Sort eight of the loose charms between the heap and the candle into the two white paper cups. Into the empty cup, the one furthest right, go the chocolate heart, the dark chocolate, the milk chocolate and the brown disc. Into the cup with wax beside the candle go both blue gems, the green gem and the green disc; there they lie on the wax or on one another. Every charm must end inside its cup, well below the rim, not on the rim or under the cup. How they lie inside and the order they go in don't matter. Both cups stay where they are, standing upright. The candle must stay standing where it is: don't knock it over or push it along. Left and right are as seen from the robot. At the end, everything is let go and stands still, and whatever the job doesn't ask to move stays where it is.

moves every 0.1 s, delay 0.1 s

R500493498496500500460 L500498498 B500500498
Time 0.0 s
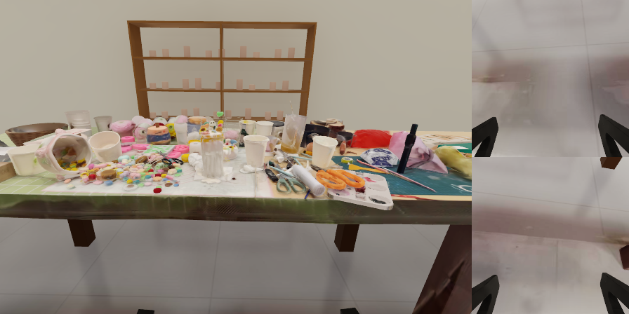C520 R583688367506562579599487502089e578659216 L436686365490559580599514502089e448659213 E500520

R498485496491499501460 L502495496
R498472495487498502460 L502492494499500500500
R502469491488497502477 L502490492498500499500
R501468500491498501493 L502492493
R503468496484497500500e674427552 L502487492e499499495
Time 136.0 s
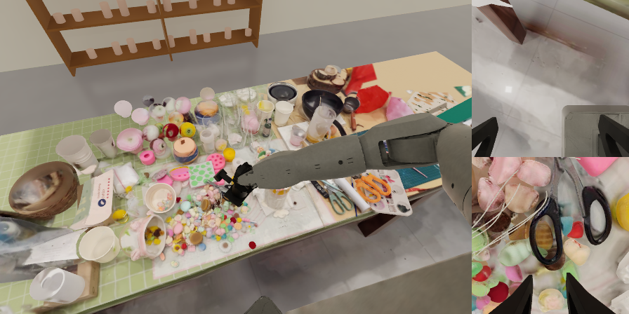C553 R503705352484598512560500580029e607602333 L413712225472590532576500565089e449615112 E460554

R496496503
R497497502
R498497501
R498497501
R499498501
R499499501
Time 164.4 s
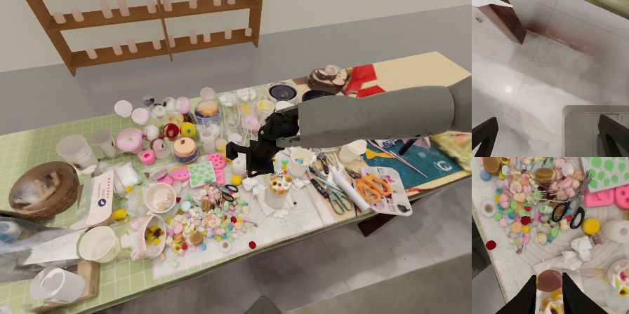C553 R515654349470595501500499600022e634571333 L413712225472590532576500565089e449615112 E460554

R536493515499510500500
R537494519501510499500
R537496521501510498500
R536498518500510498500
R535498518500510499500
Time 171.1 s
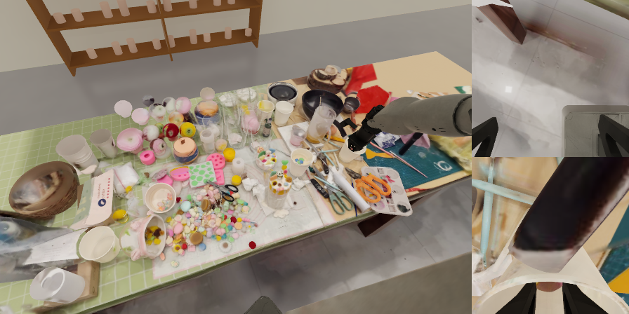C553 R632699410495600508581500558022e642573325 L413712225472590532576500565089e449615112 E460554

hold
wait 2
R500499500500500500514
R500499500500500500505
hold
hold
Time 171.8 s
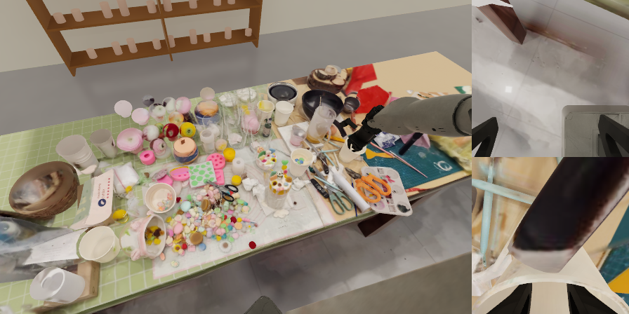C553 R632699410495600508581499558029e642573325 L413712225472590532576500565089e449615112 E460554

hold
hold
hold
R500487500
R499474500
R502454502
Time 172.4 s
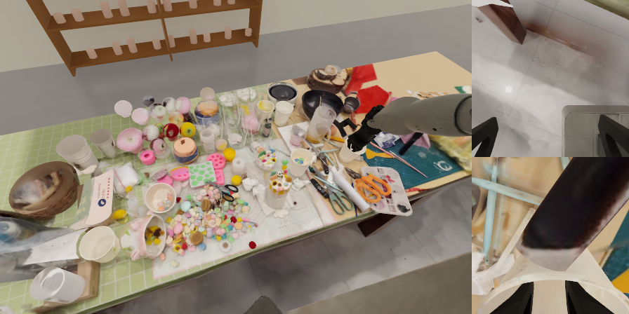C553 R630698409495600507581500559028e643570325 L413712225472590532576500565089e449615112 E460554

R506439504
R507431504503501500500
R508431501504500501500
R511447487505500502500
R512460478506500503500
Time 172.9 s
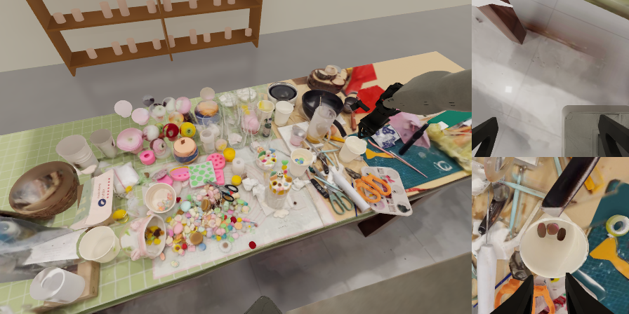C553 R631672408493599510581500559028e651550321 L413712225472590532576500565089e449615112 E460554

R512477478504500502500
R510488486502500501500
R504495493502500501500
R499497492501500502500
R501497492501500501500
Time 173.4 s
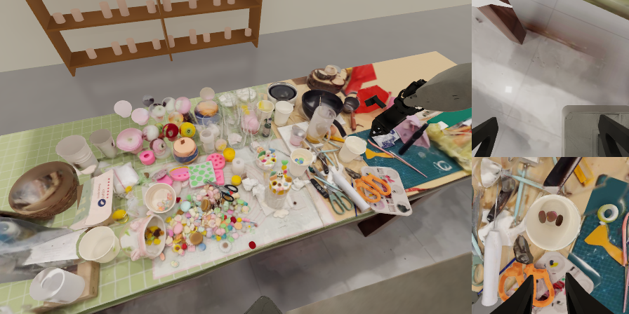C553 R635663401489598516581500559028e655535315 L413712225472590532576500565089e449615112 E460554

R505496493502500500500
R505495496
R503496498
R501498500
hold
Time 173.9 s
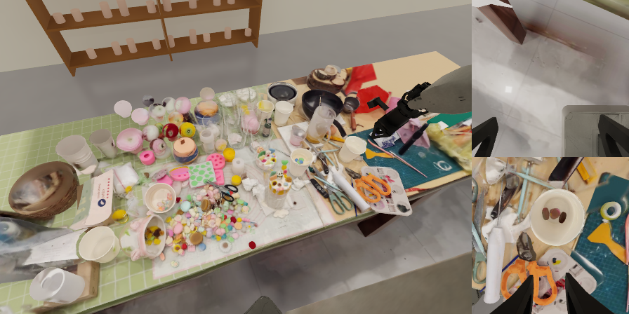C553 R636662399488598517581499559028e656532314 L413712225472590532576500565089e449615112 E460554

hold
R492492496500501501512
R484484493500501501512
R476481489500500500507
R473481491
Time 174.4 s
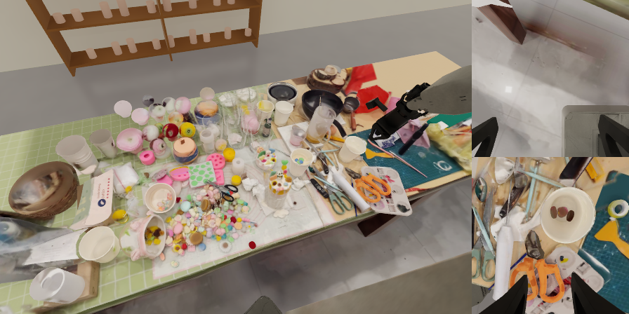C553 R632660396488598517581500558038e656530313 L413712225472590532576500565089e449615112 E460554

R467486490
R466491488501500502500
R466494486
R465495486
R466494488
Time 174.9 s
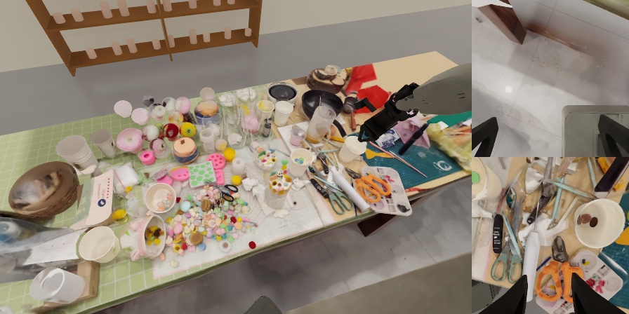C553 R617656389487598518582500558038e657526311 L413712225472590532576500565089e449615112 E460554

R465494488
R465495487501499501500
R464496487
R464496487
R463496487501499502500
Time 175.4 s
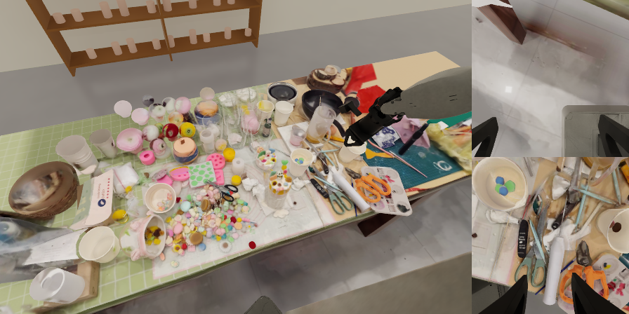C553 R601654383488597520582499558038e657526311 L413712225472590532576500565089e449615112 E460554

R462497486
R463497486
R462496487
R462496486
R463497486500499502500
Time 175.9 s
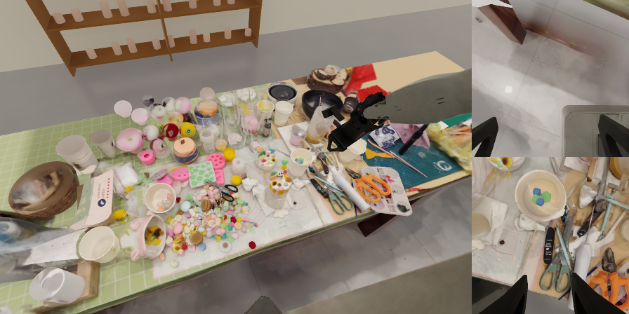C553 R586653376487597521582499558038e656530313 L413712225472590532576500565089e449615112 E460554

R462498486
R463498486501498502500
R461497486501498502500
R462497486500498502500
R461497486500498502500
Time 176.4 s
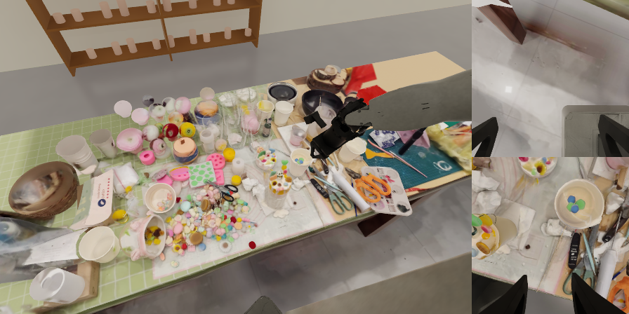C553 R568653368485597521581499559038e654537317 L413712225472590532576500565089e449615112 E460554

R462497486501497502500
R462498485500497502500
R462498485500497501500
R461498486501497502500
R460498485500496502500
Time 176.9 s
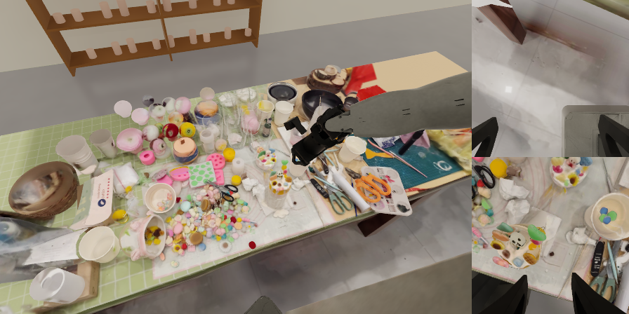C553 R552652361484596522579499561038e651547321 L413712225472590532576500565089e449615112 E460554

R462498485500496502500
R461498486501496502500
R461498485500496502500
R461500484499496502500
R461501485500496501500
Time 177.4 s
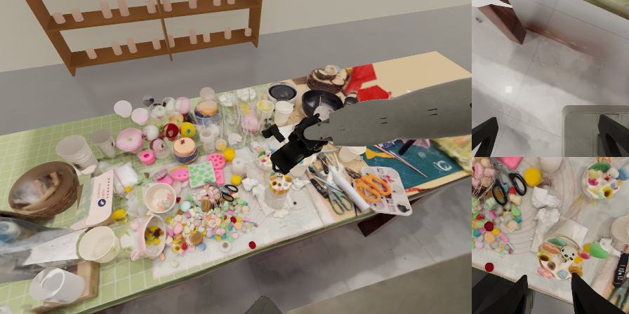C553 R537653355482596522576499565038e645558326 L413712225472590532576500565089e449615112 E460554

R463506485
R462510484498498501500
R466516486497499500500
R470520490497500499500
R477527491496502498500
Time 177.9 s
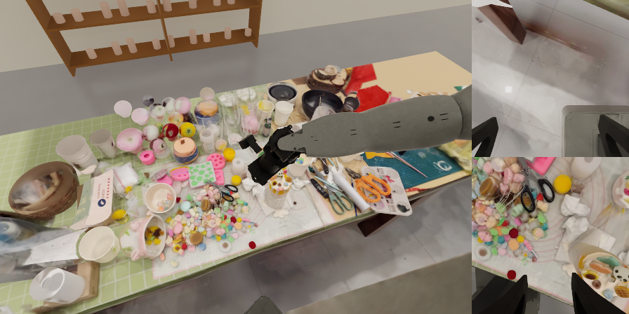C553 R519658347482596520574500567038e633575331 L413712225472590532576500565089e449615112 E460554

R481531492496503498500
R488533495496503497500
R492534496495504497500
R497536497495505497500
R498537498495505496500
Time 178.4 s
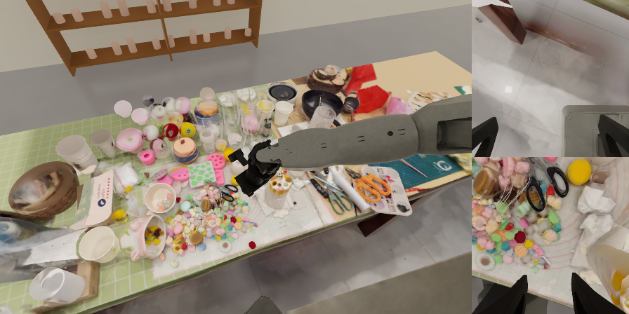C553 R513674345487598514578501563038e623588332 L413712225472590532576500565089e449615112 E460554

R499537498495505496500
R498536498495505497500e482514502
R498534497495504497500e483511503
R497527501497503497500
R492516506499503499500
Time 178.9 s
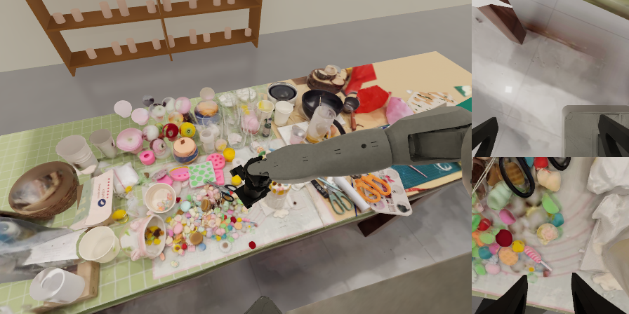C553 R516693343497600506583500556038e617596332 L413712225472590532576500565089e449615112 E460554

R493513503
R496513501
R498512501
R500511500499501500500e494498505
R500508498e494495506
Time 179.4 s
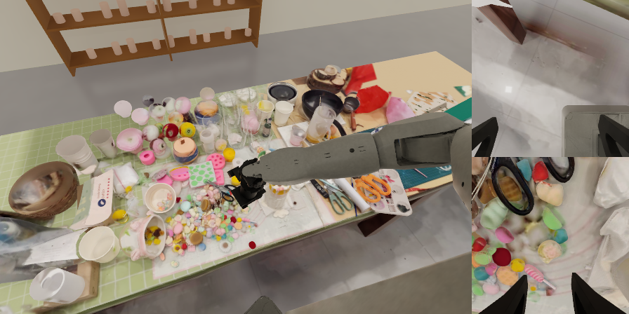C553 R514700344497600505584500554038e613600331 L413712225472590532576500565089e449615112 E460554

R497503503
R492499509
R494503506
R497506501
R497503500
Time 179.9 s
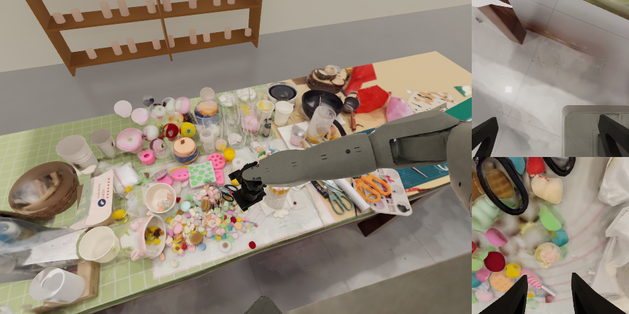C553 R514703344497600505585500553038e611599332 L413712225472590532576500565089e449615112 E460554

R498501500e497497503
Re497496503
R498498502
R496496505
R496496504
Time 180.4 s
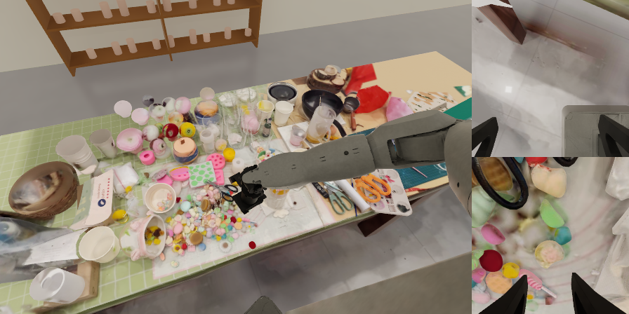C553 R514705343498600504584500554038e611600333 L413712225472590532576500565089e449615112 E460554

R499498502
hold
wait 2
R501506501500499499500
R501512501
R500510500
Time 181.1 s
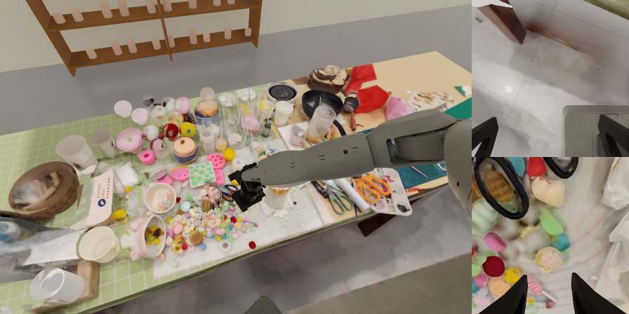C553 R514705345497600505585500553038e610600333 L413712225472590532576500565089e449615112 E460554

R499509496
R500509497
R501511496
R502511495
R502508495e496498503
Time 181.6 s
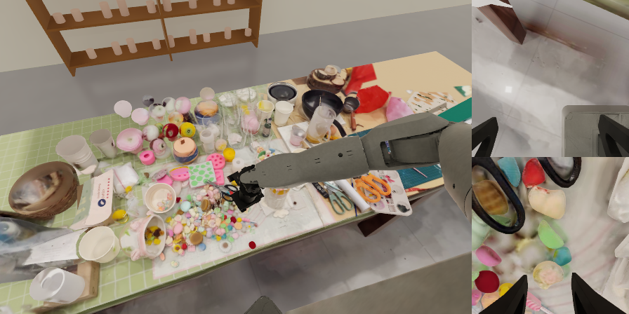C553 R513709346497600506585500553038e608601333 L413712225472590532576500565089e449615112 E460554

R502508496e496497504
R500506500
R496502504
R497501501
R498500498
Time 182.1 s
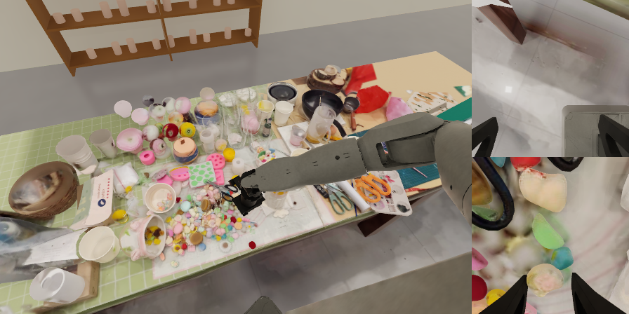C553 R515714344498600504584499554038e607602333 L413712225472590532576500565089e449615112 E460554

R499500498
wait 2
R499500499500499500495
R499500499500499500495
R500500499500500500492
R500499499500500500492
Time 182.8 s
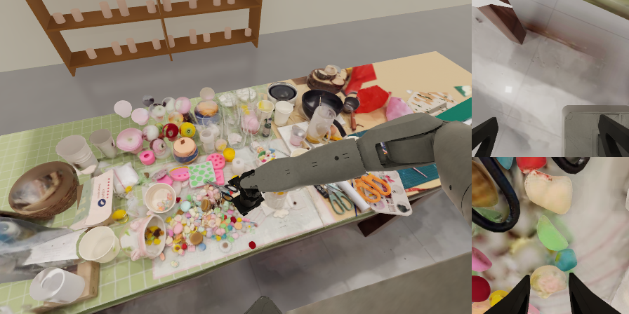C553 R514714344498600505584499554033e606602333 L413712225472590532576500565089e449615112 E460554

R501499500500500500492
R501499500500500500492
R501499500500500500495
R500499500500500500495
R500500500500500500506
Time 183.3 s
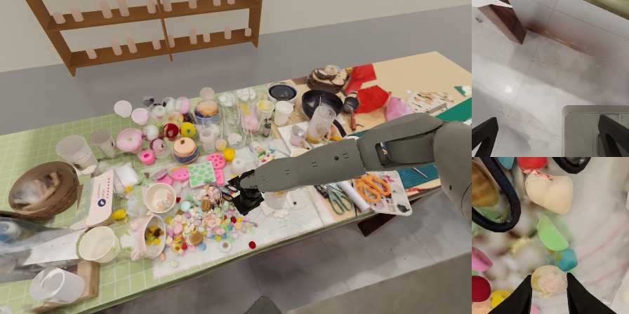C553 R514714344498600505584499554030e606602333 L413712225472590532576500565089e449615112 E460554

hold
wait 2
R497498499
R495498498
R492498498
R489499498
